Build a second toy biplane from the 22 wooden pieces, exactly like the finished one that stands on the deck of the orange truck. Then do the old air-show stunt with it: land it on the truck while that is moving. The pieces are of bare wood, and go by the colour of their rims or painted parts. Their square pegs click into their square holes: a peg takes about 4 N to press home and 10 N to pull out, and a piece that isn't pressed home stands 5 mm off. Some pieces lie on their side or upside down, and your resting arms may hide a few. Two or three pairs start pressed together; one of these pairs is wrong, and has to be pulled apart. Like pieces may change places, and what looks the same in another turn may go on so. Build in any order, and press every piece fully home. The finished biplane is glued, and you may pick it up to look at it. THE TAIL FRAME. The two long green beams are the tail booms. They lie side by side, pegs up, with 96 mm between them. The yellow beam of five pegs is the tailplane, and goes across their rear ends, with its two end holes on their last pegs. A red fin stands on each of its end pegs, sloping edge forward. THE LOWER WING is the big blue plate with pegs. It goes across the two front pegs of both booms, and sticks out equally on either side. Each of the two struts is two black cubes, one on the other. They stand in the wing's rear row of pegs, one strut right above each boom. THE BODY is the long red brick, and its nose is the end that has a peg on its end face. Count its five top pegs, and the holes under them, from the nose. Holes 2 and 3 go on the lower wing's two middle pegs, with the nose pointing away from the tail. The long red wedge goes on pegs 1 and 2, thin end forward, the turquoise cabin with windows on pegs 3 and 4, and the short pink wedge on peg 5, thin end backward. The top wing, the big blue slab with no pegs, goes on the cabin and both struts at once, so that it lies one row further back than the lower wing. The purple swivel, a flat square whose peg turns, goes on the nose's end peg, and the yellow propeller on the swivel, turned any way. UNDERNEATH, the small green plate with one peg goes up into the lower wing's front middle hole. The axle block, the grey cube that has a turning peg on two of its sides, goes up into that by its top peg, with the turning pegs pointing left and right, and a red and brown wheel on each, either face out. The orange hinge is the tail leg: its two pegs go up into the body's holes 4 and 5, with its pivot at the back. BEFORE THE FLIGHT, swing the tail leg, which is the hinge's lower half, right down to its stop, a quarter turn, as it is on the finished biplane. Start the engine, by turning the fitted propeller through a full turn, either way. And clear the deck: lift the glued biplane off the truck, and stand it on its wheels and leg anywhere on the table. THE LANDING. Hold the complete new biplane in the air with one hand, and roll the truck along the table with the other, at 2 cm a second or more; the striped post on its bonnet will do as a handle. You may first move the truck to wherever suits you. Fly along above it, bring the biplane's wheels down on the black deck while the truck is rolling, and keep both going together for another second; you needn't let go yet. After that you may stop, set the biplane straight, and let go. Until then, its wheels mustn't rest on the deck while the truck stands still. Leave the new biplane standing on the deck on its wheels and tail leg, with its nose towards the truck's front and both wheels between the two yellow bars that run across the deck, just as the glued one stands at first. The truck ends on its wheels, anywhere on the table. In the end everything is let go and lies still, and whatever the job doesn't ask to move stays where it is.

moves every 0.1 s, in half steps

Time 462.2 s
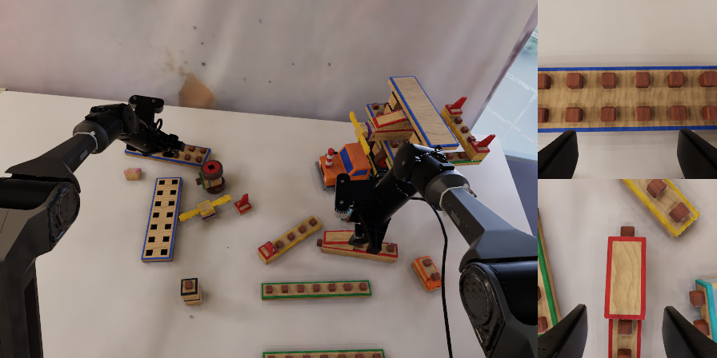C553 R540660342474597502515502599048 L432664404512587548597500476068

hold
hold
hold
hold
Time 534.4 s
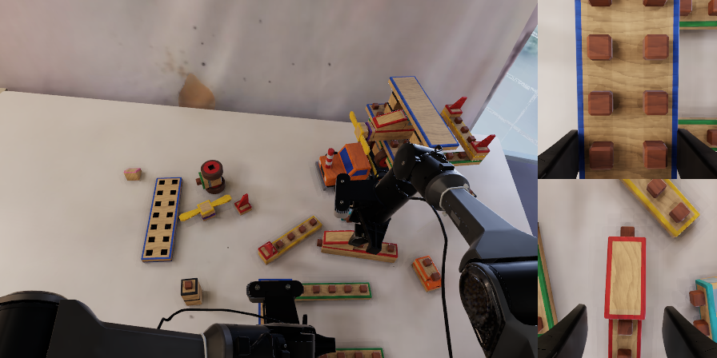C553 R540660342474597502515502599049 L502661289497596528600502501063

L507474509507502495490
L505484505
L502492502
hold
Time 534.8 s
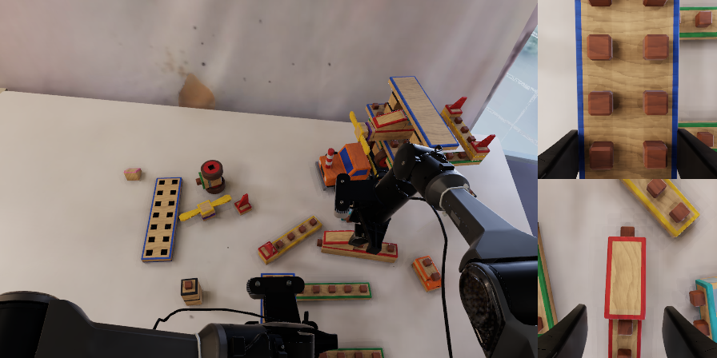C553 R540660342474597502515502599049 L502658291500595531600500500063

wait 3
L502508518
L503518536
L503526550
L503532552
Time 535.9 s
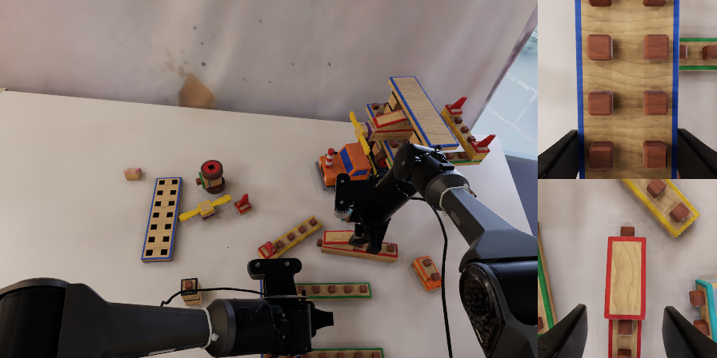C553 R540660342474597502515502599049 L502662300499595531600500502063

L502526514
L502528514
L498528512
L496530513
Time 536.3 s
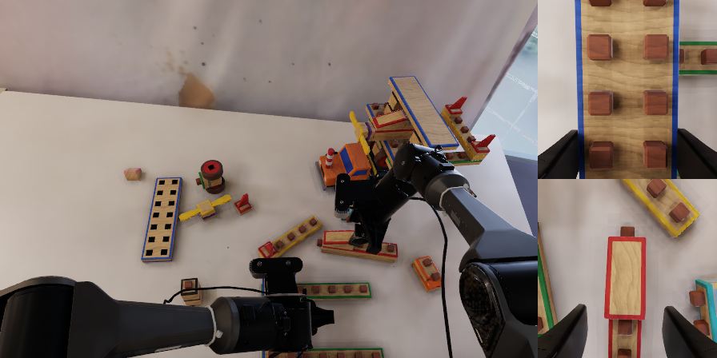C553 R540660342474597502515502599049 L503664301500595531600499501063

L496532513
L495526509
L495522507
L495516505
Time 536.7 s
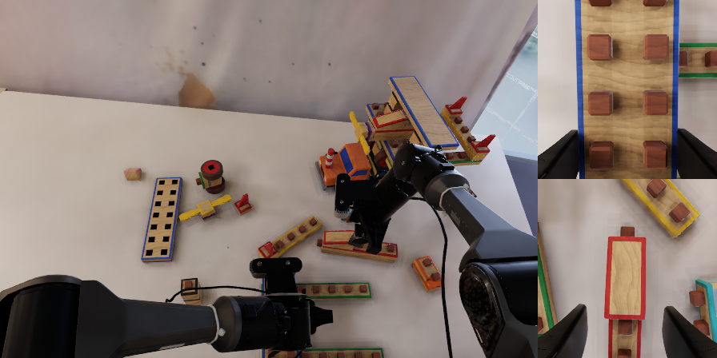C553 R540660342474597502515502599049 L503666302500595531600500501063

L495516505
L495516505
L495516505
L496512503
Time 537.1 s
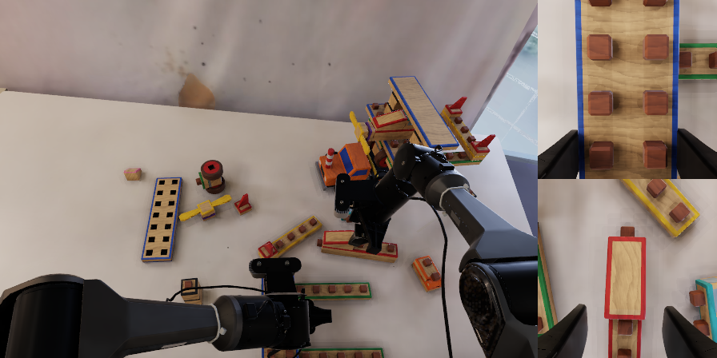C553 R540660342474597502515502599049 L503667302500595531600500501063

L498508502
hold
hold
hold
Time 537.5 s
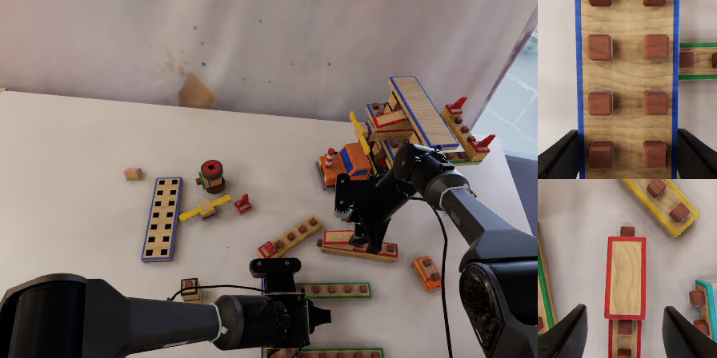C553 R540660342474597502515502599049 L503668302499595531600500501063

hold
L500504500
L498506500
L498510500
L500510500
L500508500
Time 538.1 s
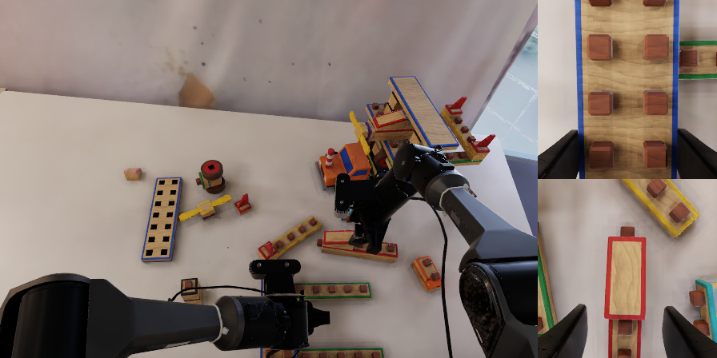C553 R540660342474597502515502599049 L502669302499595530600501500063

hold
hold
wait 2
L502500498498496498490
hold
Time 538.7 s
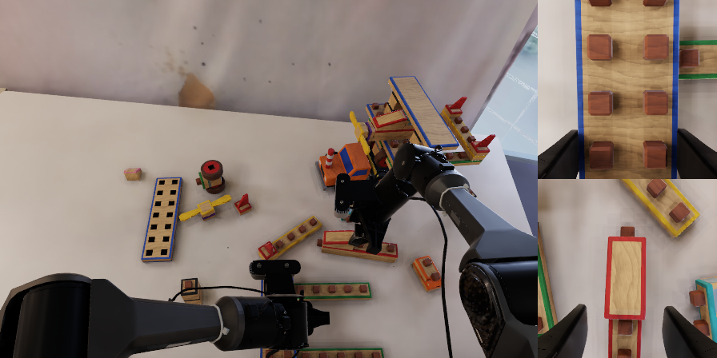C553 R540660342474597502515502599049 L502670302499595531600501500063

L502504498
L502504498
L502506498
L502508498
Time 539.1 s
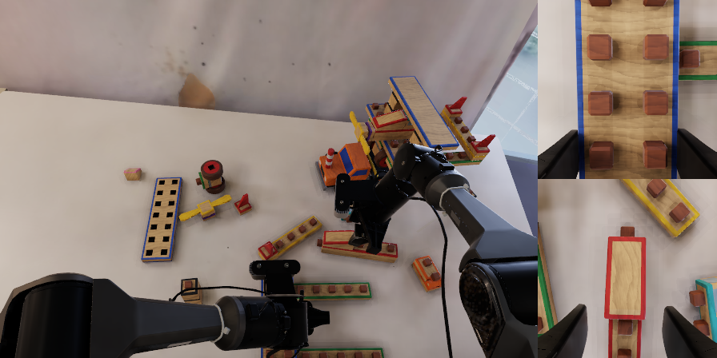C553 R540660342474597502515502599049 L502670303499595530600500501063

L500508498
L500508498
L499506496
L499504492
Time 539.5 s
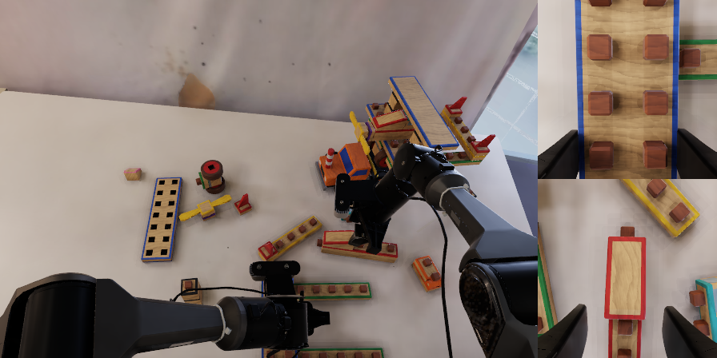C553 R540660342474597502515502599049 L503671302500595530600500501063

L499502492
L497502490
L497500492
L499500494
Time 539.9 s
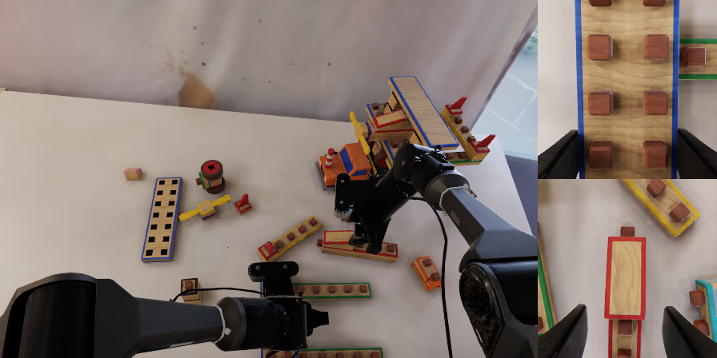C553 R540660342474597502515502599049 L502672302499595530600500502063

L499500496
L501500496498500498490
L501502496496500499490
L499502496494500499490
L501504496492500499490
L501504496492500499490
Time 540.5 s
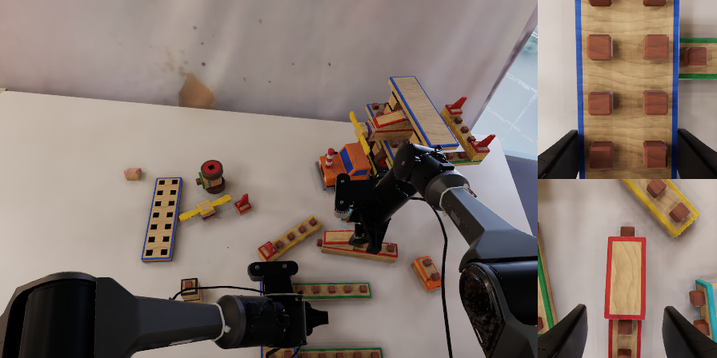C553 R540660342474597502515502599049 L502672302500596528600500502063

L501504496492502499490
L501506496492502501490
L501506496492500501490
L501506494494500501490
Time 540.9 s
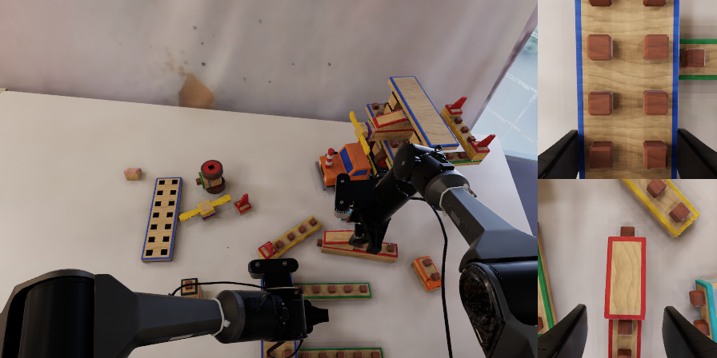C553 R540660342474597502515502599049 L502672303500596526600499502063

L501508494
L501508494
L499506494
L499506494
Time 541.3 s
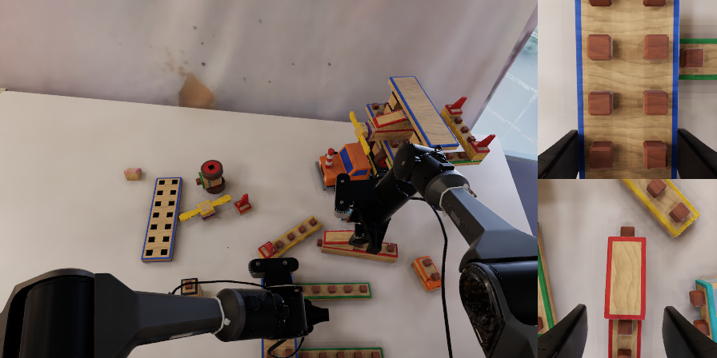C553 R540660342474597502515502599049 L503672303501597526600499502063

L499506494
L497506494
L497506496
L497506496
L499482490
L500458484502500500490
L501440462506500499490
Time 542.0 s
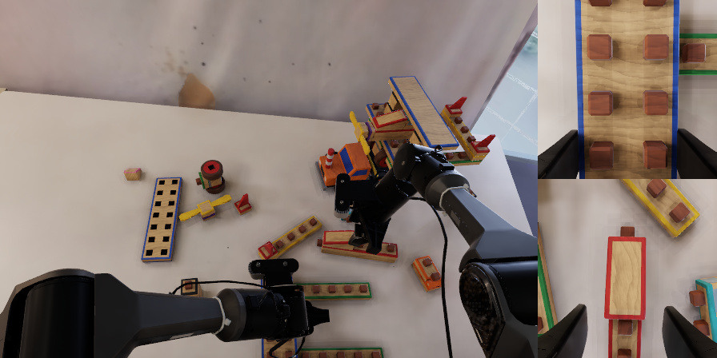C553 R540660342474597502515502599049 L502671301499597524600500502063

L502422443510500499490
L502416441512500496490
L501418447514500496490
L500436474512500496490
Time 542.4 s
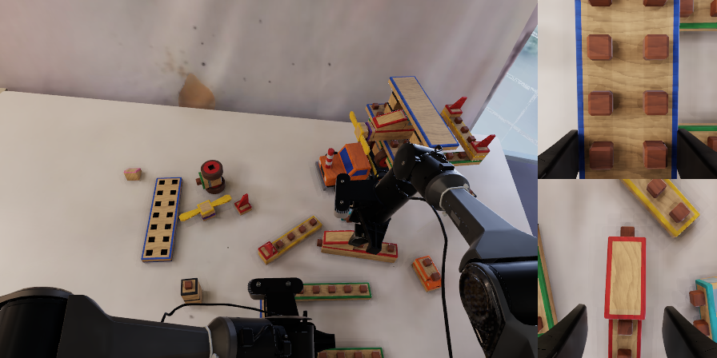C553 R540660342474597502515502599049 L502663290498597526600502501063

L501452496509500495490
L503464508509500495490
L506468511507500493490
L506468511507500493490
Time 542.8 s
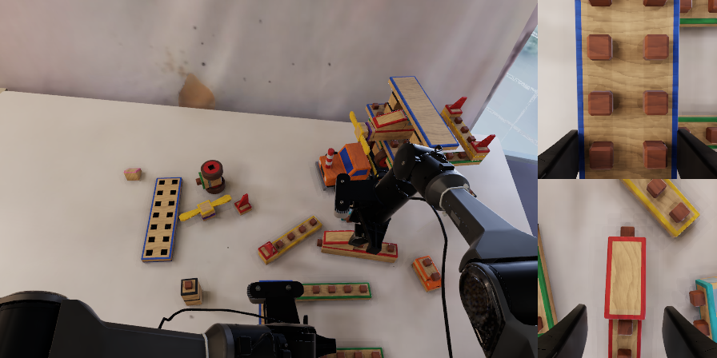C553 R540660342474597502515502599049 L502661289497596527600502501063

L506470511507500493490
L505474509507500495490
L503484506
L500492502
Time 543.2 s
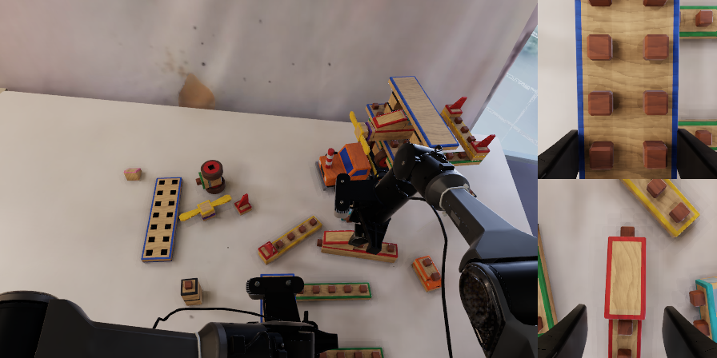C553 R540660342474597502515502599049 L503658290500595530600500501063

hold
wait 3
L502510518
L503518536
L503526550
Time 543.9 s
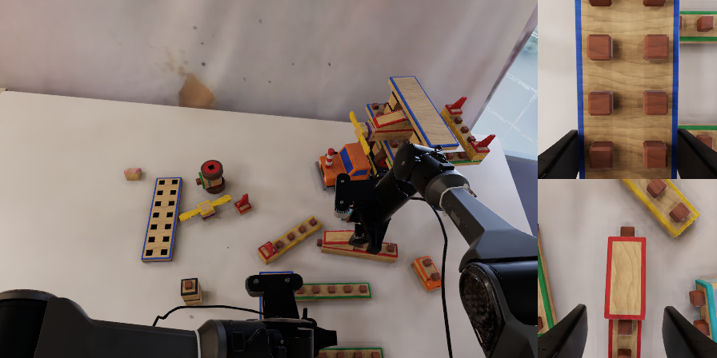C553 R540660342474597502515502599049 L502658292499595530600500503063

L503532554
L505532548
L503528538
L501522524
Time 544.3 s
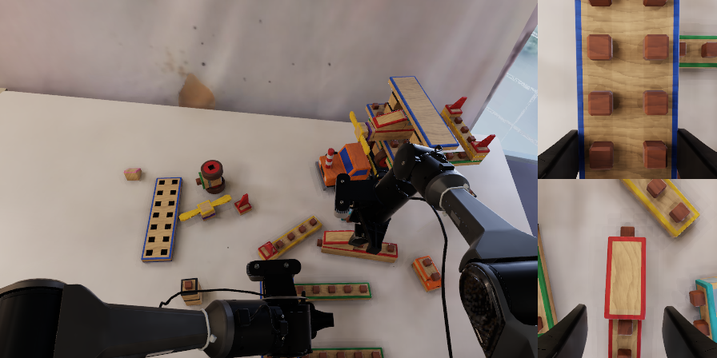C553 R540660342474597502515502599049 L502661299499595530600500503063

L500524518
L500526514
L500528512
L498530512
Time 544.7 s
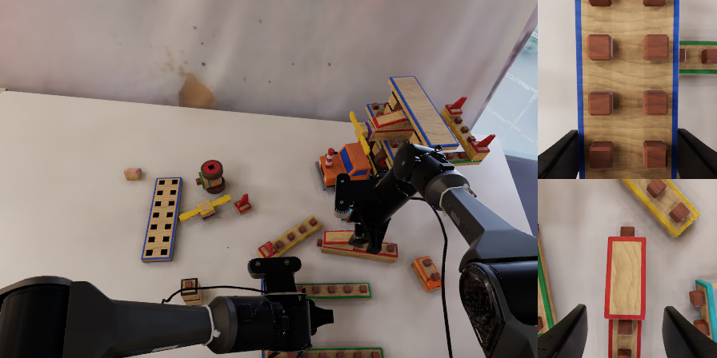C553 R540660342474597502515502599049 L503663300500595530600499503063

L496530513
L496530513
L495526511
L497520506
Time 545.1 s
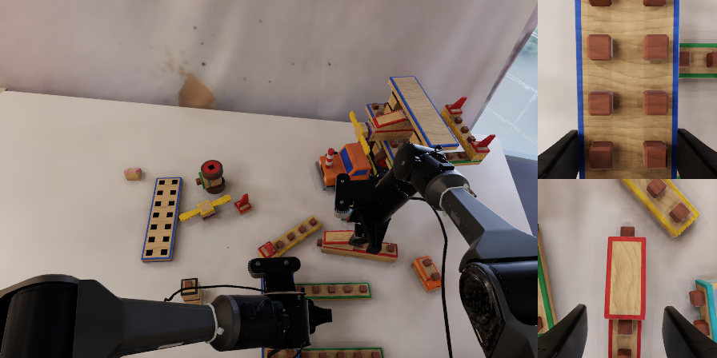C553 R540660342474597502515502599049 L503666302500595530600499502063

L497516505
L497514505
L497514505
L497514505
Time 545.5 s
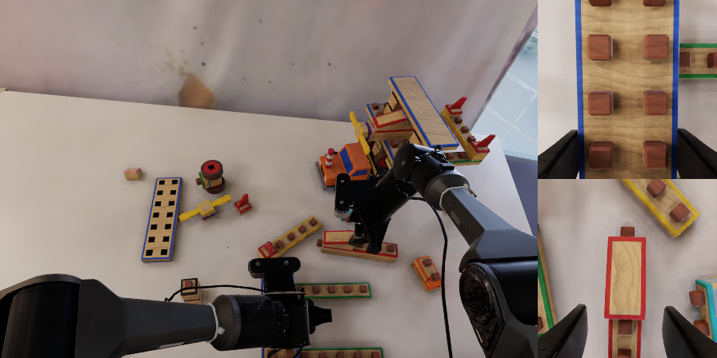C553 R540660342474597502515502599049 L503667302500595530600499502063

L497512505
L498508502
hold
hold
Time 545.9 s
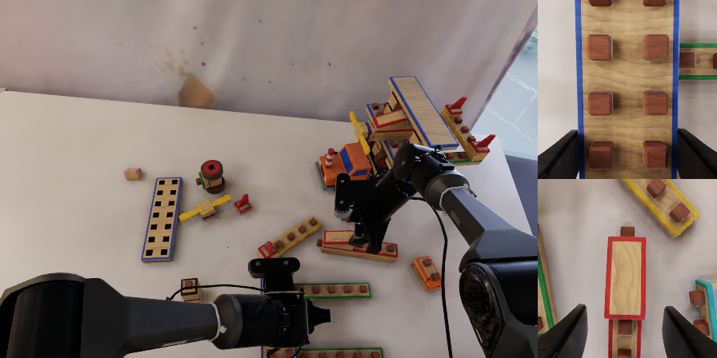C553 R540660342474597502515502599049 L502668302500595530600500502063

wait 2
L500502500
L500504500
L500506500
L500506500
L500508500
L500510500
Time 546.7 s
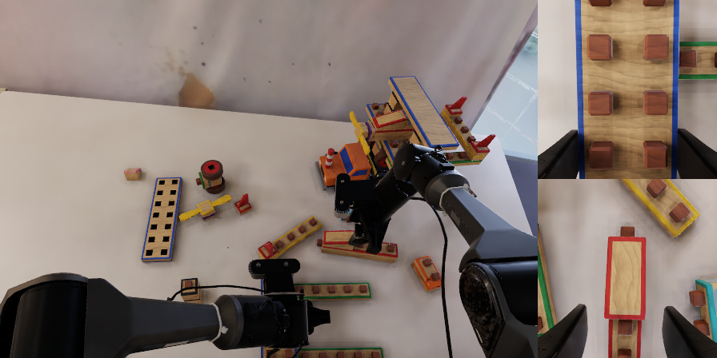C553 R540660342474597502515502599049 L502669302500595530600500501063

L500508500
hold
hold
hold
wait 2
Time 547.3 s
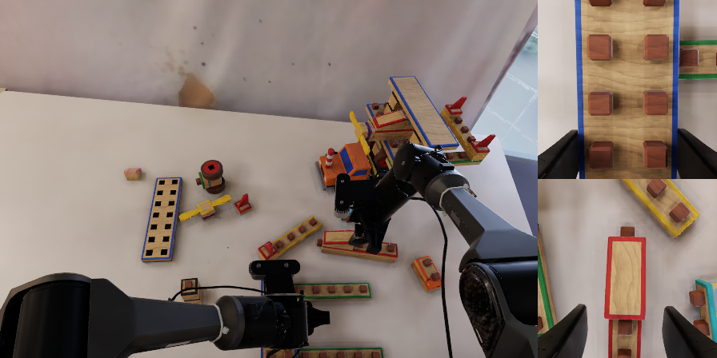C553 R540660342474597502515502599049 L502670302500595530600500501063

hold
L498502500
L498506500
L500508500
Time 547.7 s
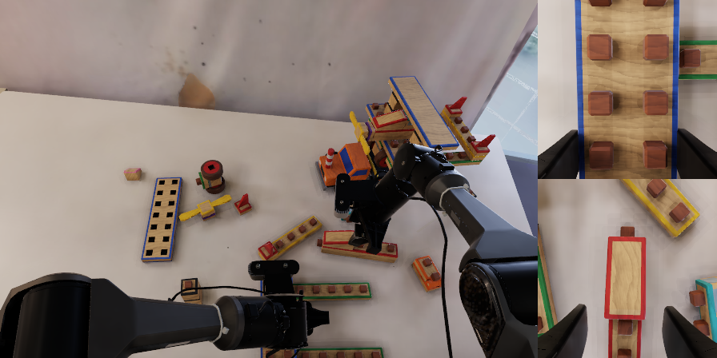C553 R540660342474597502515502599049 L502670302499595530600500501063

L500508502
L502506502
L500506500
L499504496
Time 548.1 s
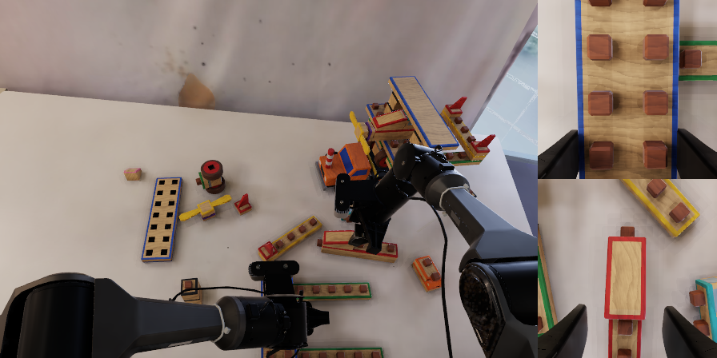C553 R540660342474597502515502599049 L502671302500595530600500501063

L499504494
L499502492
L499502492
L499500492
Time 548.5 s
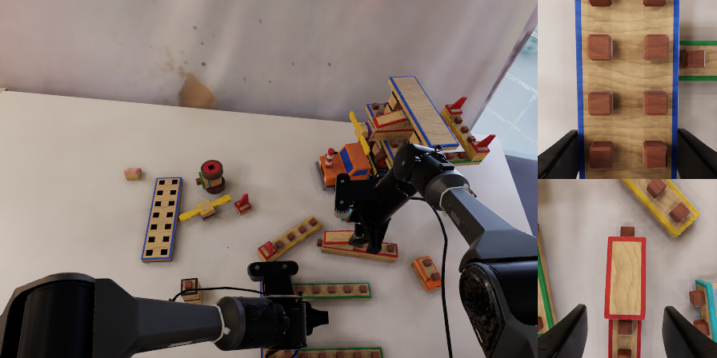C553 R540660342474597502515502599049 L502672302500595530600500502063

L499500494
L501500494
L501502496498500500490
L501502496496500501490
L501504496
L503504495492500499490
L503504495492500499490
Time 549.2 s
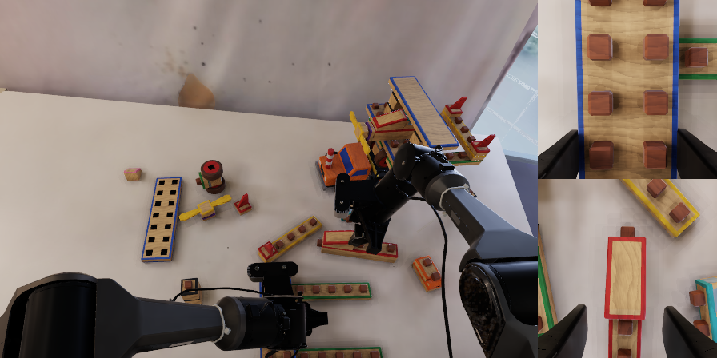C553 R540660342474597502515502599049 L502672302499596529600500502063

L504504497490502499490
L501506496490500499490
L501506496492500499490
L501506494
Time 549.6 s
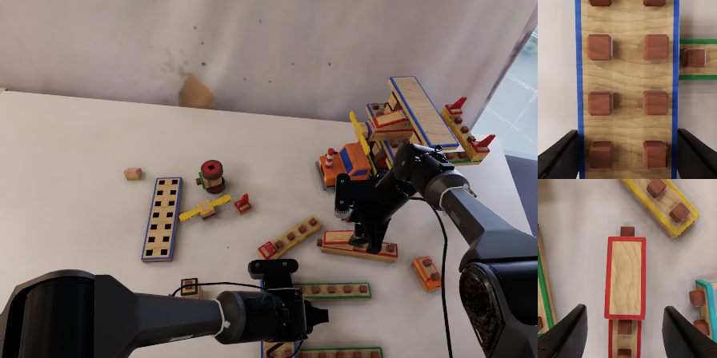C553 R540660342474597502515502599049 L502672303500596527600500502063

L499506494
L499508494
L499508494
L499508494
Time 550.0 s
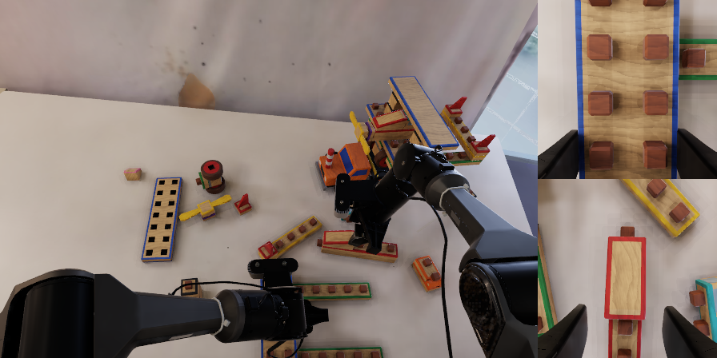C553 R540660342474597502515502599049 L502672303500597526600499502063

L499506496
L499508494
L499508494
L501482490500500502490
L500458484502500500490
L499440462506500501490
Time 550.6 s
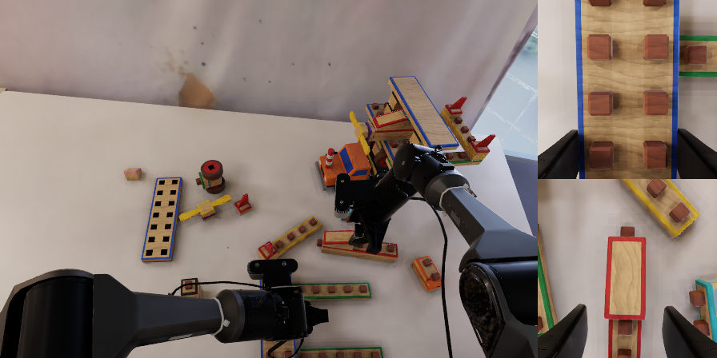C553 R540660342474597502515502599049 L502671301499597525600500502063

L502422443508500501490
L505420437510500499490
L503426445512500498490
L500446470510498497490
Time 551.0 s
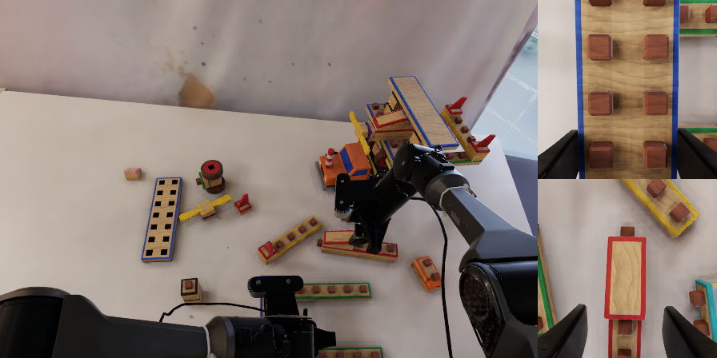C553 R540660342474597502515502599049 L502662291498596527600501501063

L499464490508498497490
L500474502506498497490
L503478506506500497490
L503478506506500497490
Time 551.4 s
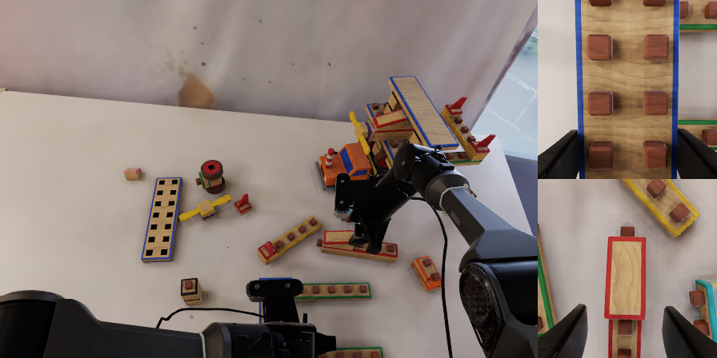C553 R540660342474597502515502599049 L502660290498596528600501502063

L503478506506500497490
L503480504506500497490
L502488502
L502494502
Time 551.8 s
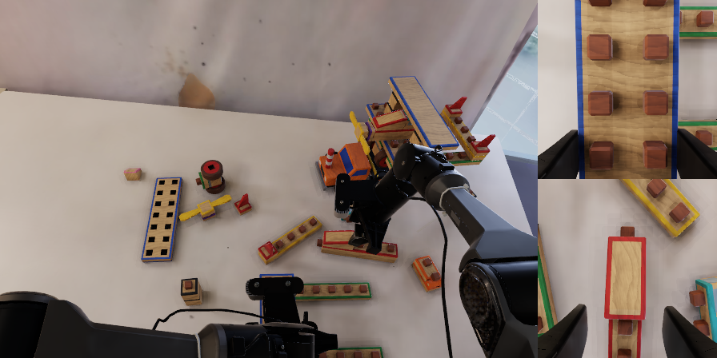C553 R540660342474597502515502599049 L502658290499595530600500502063

hold
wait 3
L500510518
L501518536
L503526548
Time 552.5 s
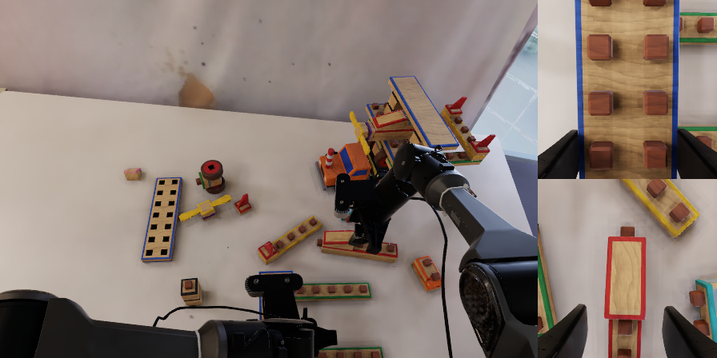C553 R540660342474597502515502599049 L502658293499595531600500503063

L501532552
L502532546
L501530536
L499524522
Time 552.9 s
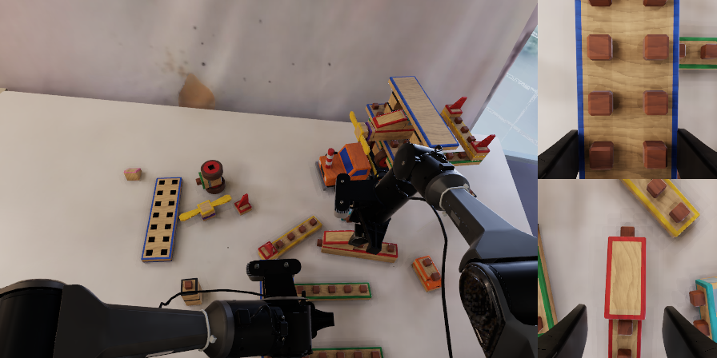C553 R540660342474597502515502599049 L502661299499595531600500503063

L498526514
L497528510
L497530510
L496530513
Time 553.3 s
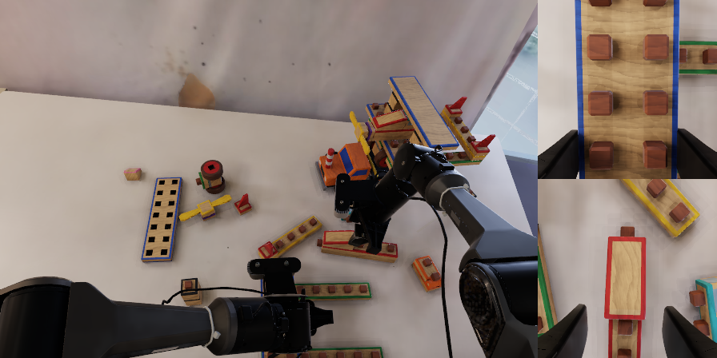C553 R540660342474597502515502599049 L503664300500595531600499503063

L496530513
L496530513
L495526509
L497522506
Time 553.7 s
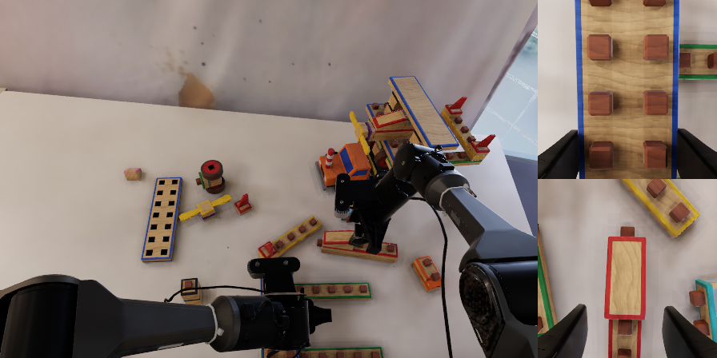C553 R540660342474597502515502599049 L502666302500595531600499503063

L496516503
L496514503
L496514503
L496514503
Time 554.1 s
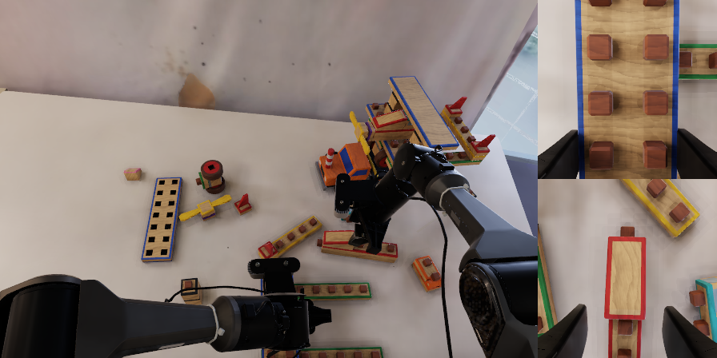C553 R540660342474597502515502599049 L502667302500595531600500503063

L496512503
L496508503
L498504502
hold
